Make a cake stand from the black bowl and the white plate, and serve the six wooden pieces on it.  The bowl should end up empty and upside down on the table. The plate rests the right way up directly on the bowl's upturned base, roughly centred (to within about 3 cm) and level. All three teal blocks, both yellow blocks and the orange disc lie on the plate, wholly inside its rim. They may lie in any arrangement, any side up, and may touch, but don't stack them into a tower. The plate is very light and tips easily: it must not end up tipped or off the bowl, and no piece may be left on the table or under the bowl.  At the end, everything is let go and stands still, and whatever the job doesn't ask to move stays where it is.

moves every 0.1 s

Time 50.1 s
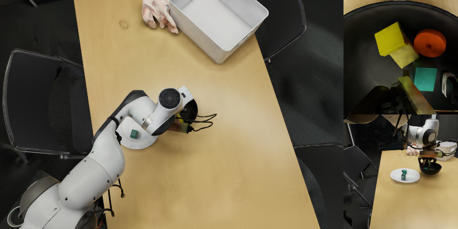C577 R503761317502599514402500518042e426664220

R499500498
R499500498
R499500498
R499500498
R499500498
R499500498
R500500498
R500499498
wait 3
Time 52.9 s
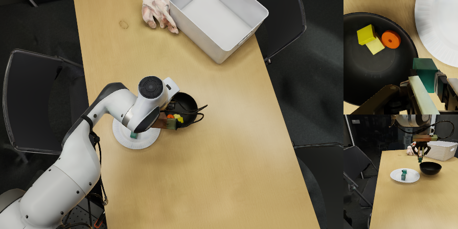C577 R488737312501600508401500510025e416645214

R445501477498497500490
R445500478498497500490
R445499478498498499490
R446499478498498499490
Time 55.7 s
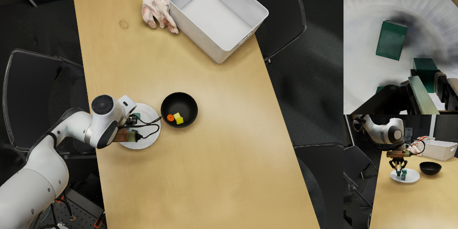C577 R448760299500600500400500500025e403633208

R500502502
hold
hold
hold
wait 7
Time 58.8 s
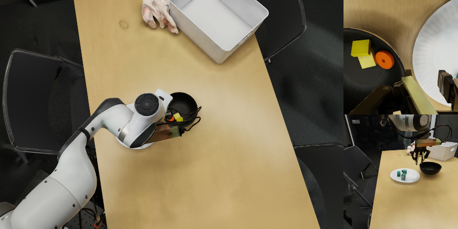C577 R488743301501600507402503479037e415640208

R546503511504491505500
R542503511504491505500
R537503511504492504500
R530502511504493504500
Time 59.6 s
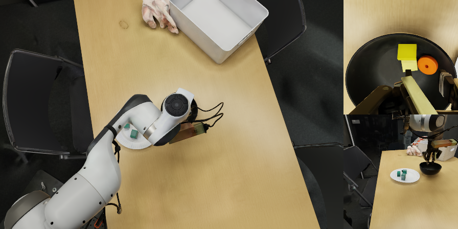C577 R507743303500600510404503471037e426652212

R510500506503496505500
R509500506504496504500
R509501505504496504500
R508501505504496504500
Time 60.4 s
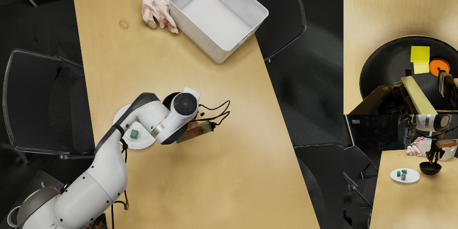C577 R512744304499600510405502469037e429658213

R498500503504497504500
R497500503504497504500
R497500503504497504500
R498500502503498504500
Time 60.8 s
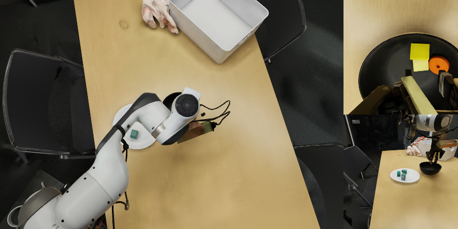C577 R512743305497599512406501467037e429658213

R499500501502499502500
hold
hold
hold
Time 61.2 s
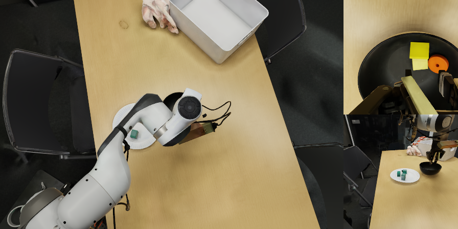C577 R512744305495599513406500466037e430659212

hold
hold
hold
hold
R500510499500500502511
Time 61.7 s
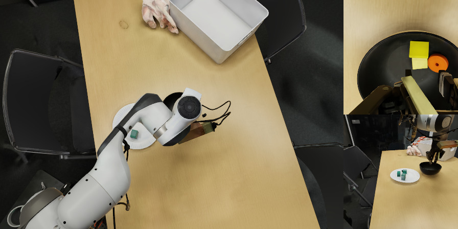C577 R512744305495599514406500466038e430659213

R500518499501501504511
R501523499502501505508
R502520499502501505500
R503517500502500504500
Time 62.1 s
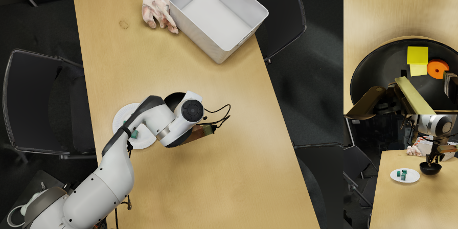C577 R511750304491599514406496467048e432662213

R503512501502500503500
R501510502502500503500
R501509502502500503500
R501509502502500503500
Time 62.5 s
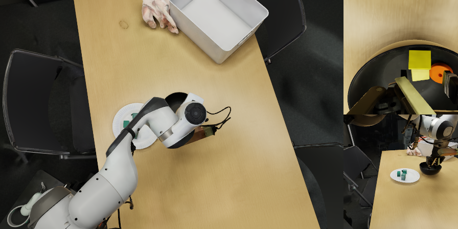C577 R512753304489598516406494468048e433664213

R501509501502500503500
R501509501502500503500
R501506500
R500503501
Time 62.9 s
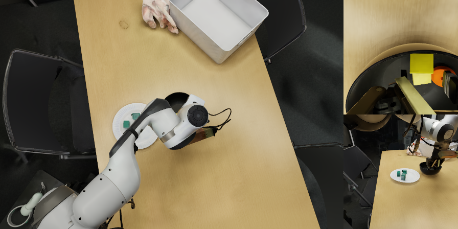C577 R512756304487598517406493468048e434666213

R500500501
hold
hold
hold
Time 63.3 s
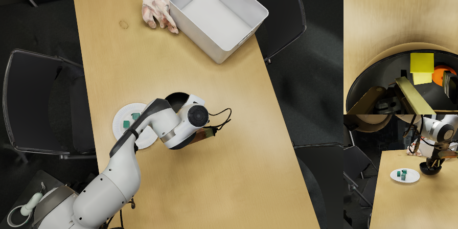C577 R512756305486598517406493468048e434667213

hold
hold
hold
hold
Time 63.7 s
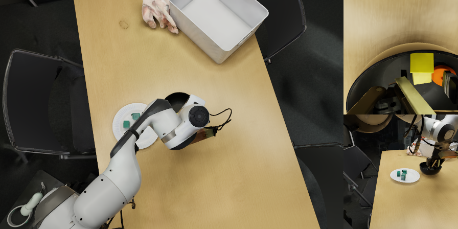C577 R512756305486597518406492468048e435667213

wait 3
R500504500502499502500
R499508500504498503500
R500510500506498504500
R501509500505498503500
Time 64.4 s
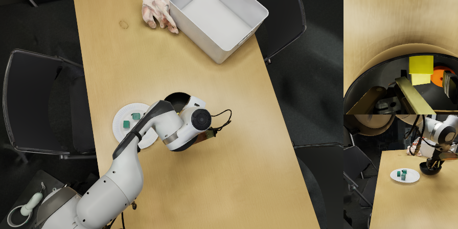C577 R511757305482596521407490465048e436668212

R501509501505498503500
R500509502506498503500
R500509504506498503500
R501509503506499503500
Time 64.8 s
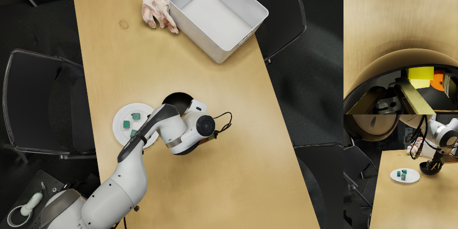C577 R511760304477594525408488463047e438670210

R502507503504499501500
R502504503
R502502504
R502500504
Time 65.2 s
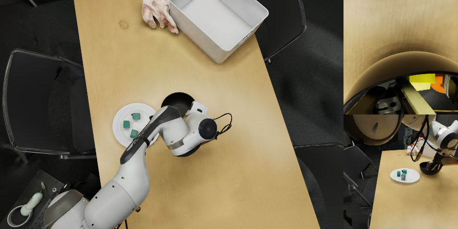C577 R511761304475593527409487462047e438671210

R502501503
R502501502
R502502502
R502502502
hold
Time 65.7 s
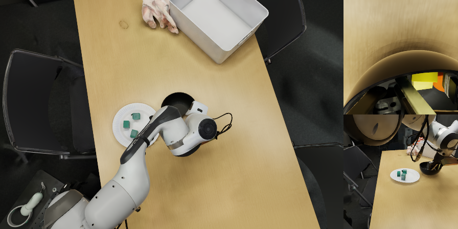C577 R511761305476593528408488462047e438671210

hold
hold
hold
hold
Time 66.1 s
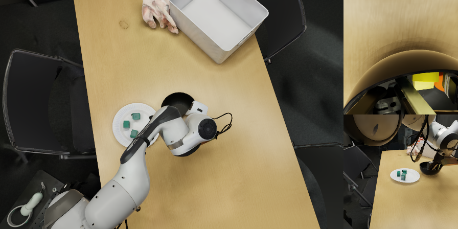C577 R511761305477593528408488462047e439671210

R499500499500500500460
R499500499500500500460
R499499499499500500460
R499499499499500500465
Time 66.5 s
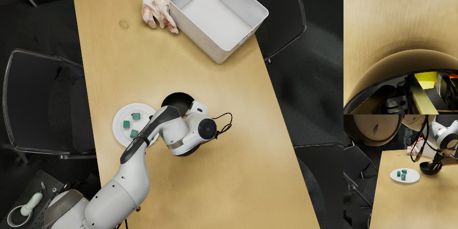C577 R511761306477593528408489462031e438671210

R499499499499500500469
R500499498499500500469
R500484498499501500469
R500469498
R497447497496504498490
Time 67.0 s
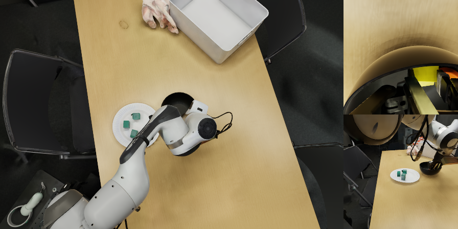C577 R512758306478593528408490462031e438669210

R493429496492507497490
R477437493490509496490
R464453490488509495490
R453473485487509495490
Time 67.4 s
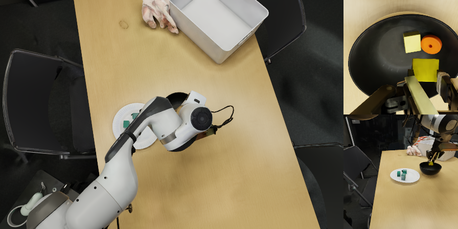C577 R507741309482595525406491468031e432659210

R447490480487509495490
R447497478488509495490
R446500476489508495490
R460499477492507496490
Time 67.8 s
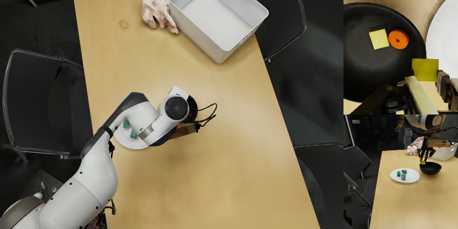C577 R492740308486597518404491474031e424648209

R460497477492507495490
R459496478492507494490
R453496480492508494490
R461496483493506495490
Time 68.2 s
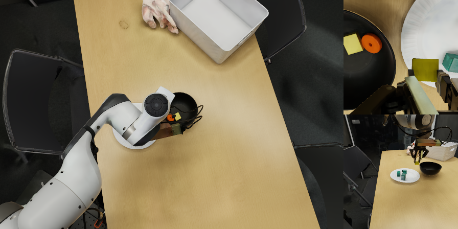C577 R480740306489599513403492479031e417640207

R460497483493507494490
R460498482493507494490
R456500482492508493490
R465499485494506494490
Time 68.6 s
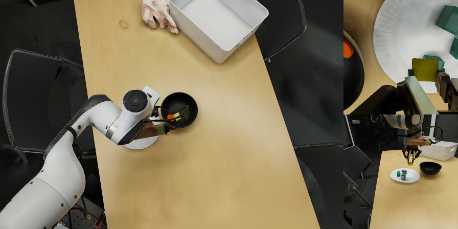C577 R468741304492599507401494484031e410635206

R475511487494507494490
R486525487493507494490
R493534488493508493490
R497537491495506494490
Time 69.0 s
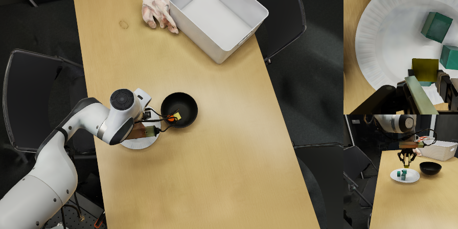C577 R463748301497600502401497490031e407634206

R499535496497504496490
R501531498498503497490
R503522499499502497490
R503518500499502497490
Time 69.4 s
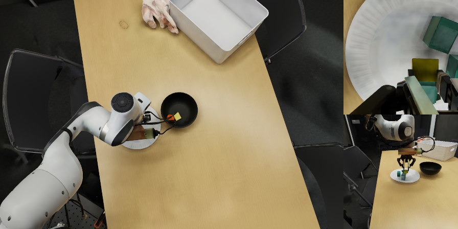C577 R462757300497600501400497491031e409636209

R503514501499502497490
R502512501499502497490
R502512501499501497490
R501511501
